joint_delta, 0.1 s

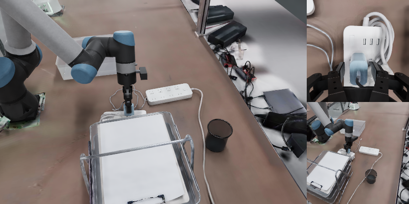R joints -200 -74 125 -145 -111 -17, 470 -120 66, -5 -36 -93, -5 -93 36, 46. Camera 453 -783 776, 13 68 -72, 98 -18 0

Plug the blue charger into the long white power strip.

R500500500500500500496
